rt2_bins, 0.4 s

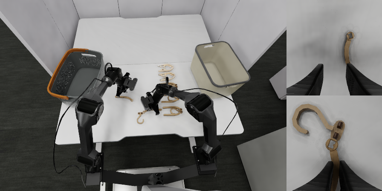R 302 -15 35, -13 34 -93, 95 30 -2, 10. L 417 120 110, 12 -19 -97, -89 42 -19, 31. Camera -117 46 993, 48 -3 -88, -6 -100 0

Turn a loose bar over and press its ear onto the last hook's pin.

0 128 128 128 128 128 128 255 128 128 128 128 128 128 172
